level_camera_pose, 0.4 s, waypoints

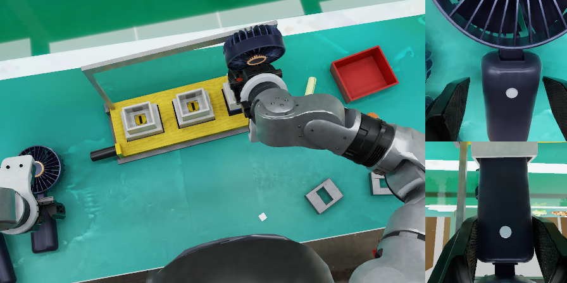R 56 601 277, -18 66 73, -97 -1 -23, 40. L -296 713 53, -1 100 2, 99 1 15, 64. Camera 731, 0 97 25, 100 0 0
R514650319482566573403499477040 L426678263499600502599501515064

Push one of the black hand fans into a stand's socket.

R515657315484575564403500475000 L426678263499600503599500515064
